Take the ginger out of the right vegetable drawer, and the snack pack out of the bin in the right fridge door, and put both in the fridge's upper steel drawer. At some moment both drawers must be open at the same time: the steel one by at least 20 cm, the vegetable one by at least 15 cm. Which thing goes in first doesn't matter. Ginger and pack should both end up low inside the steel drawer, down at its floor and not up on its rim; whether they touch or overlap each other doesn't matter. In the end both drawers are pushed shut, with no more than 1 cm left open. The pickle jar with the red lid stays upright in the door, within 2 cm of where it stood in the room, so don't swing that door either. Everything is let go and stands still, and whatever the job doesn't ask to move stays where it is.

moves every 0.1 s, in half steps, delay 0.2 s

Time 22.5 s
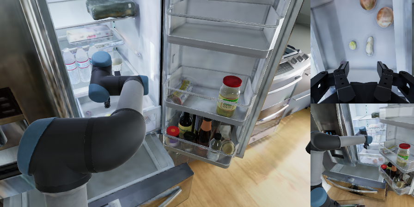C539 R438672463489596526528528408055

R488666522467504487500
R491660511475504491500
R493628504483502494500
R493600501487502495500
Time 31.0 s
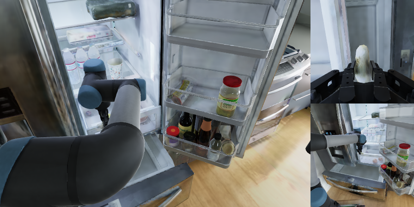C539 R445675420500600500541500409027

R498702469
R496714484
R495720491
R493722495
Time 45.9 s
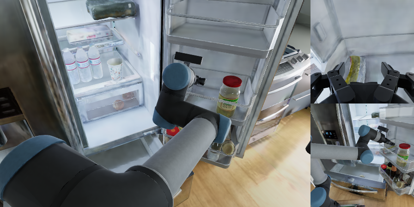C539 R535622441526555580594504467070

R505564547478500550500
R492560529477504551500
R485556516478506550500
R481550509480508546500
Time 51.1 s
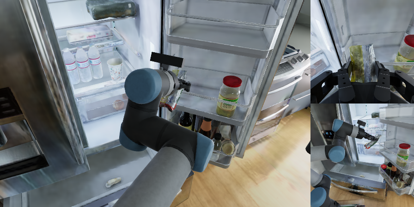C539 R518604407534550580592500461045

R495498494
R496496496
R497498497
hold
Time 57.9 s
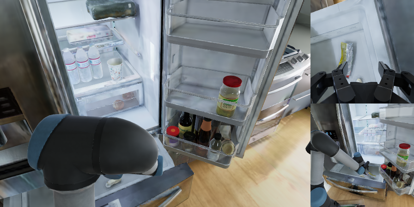C539 R478726407514597521526517405056

R532488317497460552489
R534504316498460551492
R534524319501462551495
R535536320504464551500
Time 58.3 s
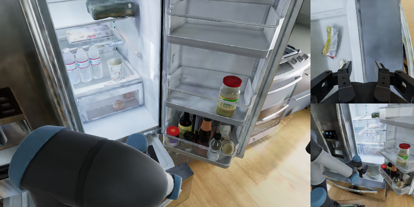C539 R482722388493598518537519409044

R528556327504466548500
R520570334507470546500
R498596363506476536500
R479616389506484527500
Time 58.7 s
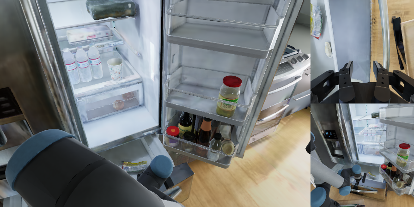C539 R486727367470594514546527415040

R460626422505490517500
R450632449503494509500
R449616471
R451602485
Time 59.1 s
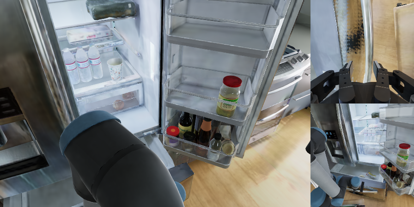C539 R485740353457589513549535420040

R459580494
R466562499
R476540501501500501494
R484524501501500501494
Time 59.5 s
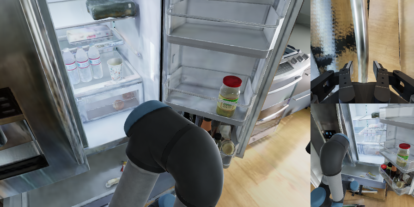C539 R480753350456589513549536421040

R492512500501500501489
R496506501500500500489
R499502501500500500489
R499502501500500500491
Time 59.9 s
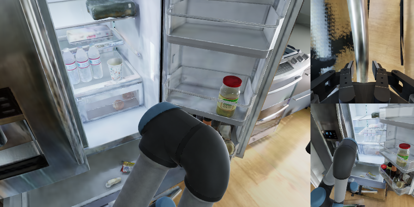C539 R478757350456589513549536421035

R500500500500500500490
R501500501500500500492
R501500501500500500487
R500500500500500500489
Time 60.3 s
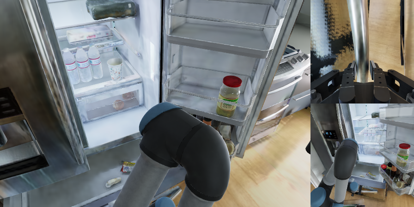C539 R477757350456589513549536421026

R500500500500500500477
R500500500500500500478
R500500500500500500478
hold
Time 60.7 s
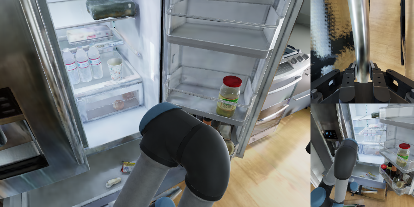C539 R477757350456589513549536421023

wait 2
R498500504
R495500510
R489500524
R483500538
R474500557
R465500574
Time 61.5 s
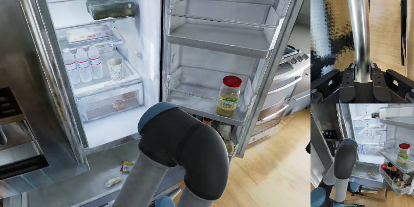C539 R476757351456589513549536421023

R454498594
R445498611
R440498624
R435496633
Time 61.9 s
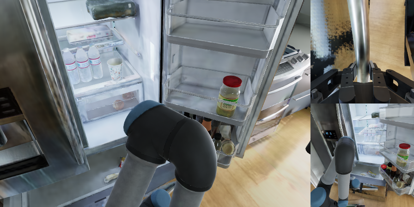C539 R472758361455589513549536420022

R434496638
R432496642
R432496642
R431496643
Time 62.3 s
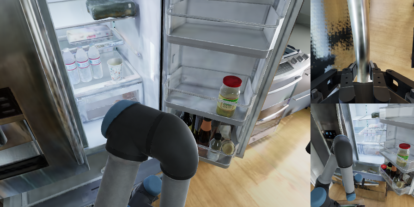C539 R465758374455589512549536420022

R435496636
R440496629
R446496613
R455496599
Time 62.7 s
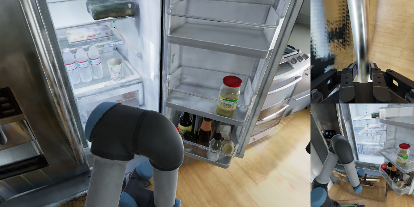C539 R457758390455589512549536420022

R464498579
R472498564
R481498547
R487498536
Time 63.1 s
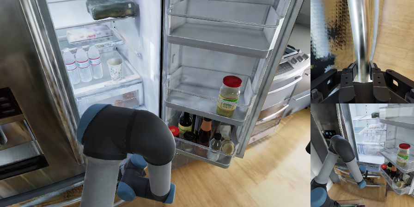C539 R450758403455589512549536420022

R492498524
R497498517
R500498511
R501498507
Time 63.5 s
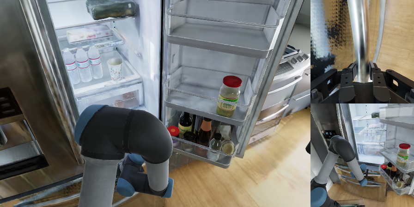C539 R449758406455589512549536421022

R503498506
R501498504
R503498503
R503498503
R503498503
R503498503
R503498503
R503498503
R503498503
R503498503
R503498503500500500514
R503498503500500500508
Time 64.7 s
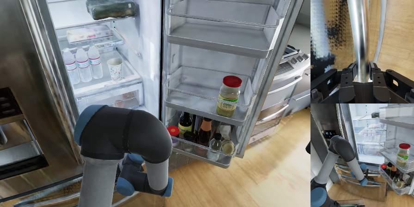C539 R448758407455589512549536421022

R503496503500500500520
R503496503501500499520
R507488502501500499520
R511480500501500499510
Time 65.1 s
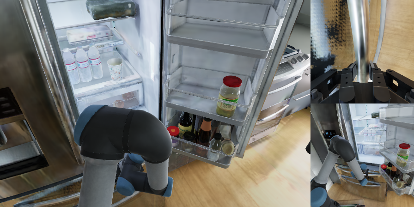C539 R448758407455589512549536420027

R523456495500500500505
R533436489
R549404482499500501508
R560380477499500501508
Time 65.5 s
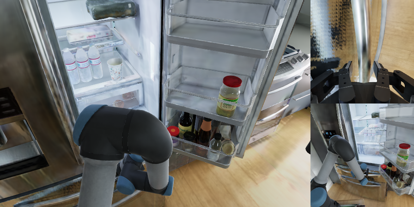C539 R450755408456589513549536421042

R563374474499500501523
R560378474500500500523
R549402476500500500524
R536424480500500500521
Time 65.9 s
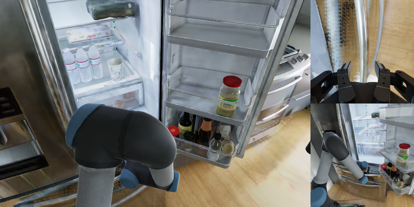C539 R456742406456589513549536421048

R523452484499500501512
R513472488497500500505
R506486489
R502494490
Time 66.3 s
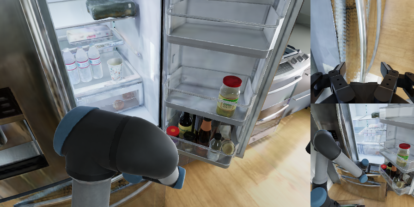C539 R461732405456589514549537421069

R502498493
R500500494
R500502494
R499502496
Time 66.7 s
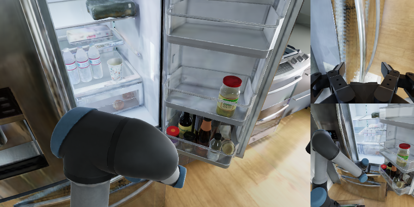C539 R462730404456589513549536421070

R499502496
hold
hold
hold
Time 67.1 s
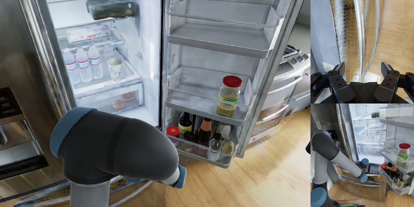C539 R462730403456589512549536421070

hold
hold
hold
hold
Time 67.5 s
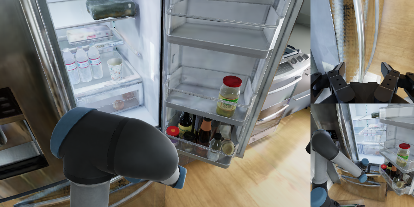C539 R462731403456589512549535420070

hold
hold
hold
hold
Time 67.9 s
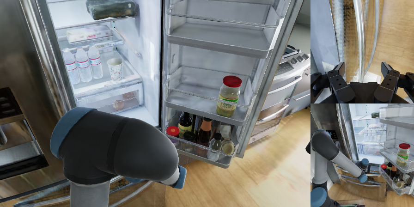C539 R462731403456589512549535420070

hold
hold
hold
hold
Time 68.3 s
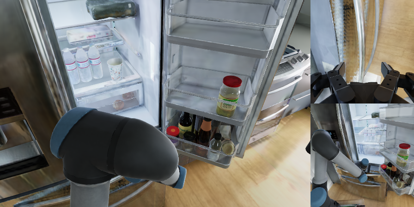C539 R462731403456589512549536421070

done
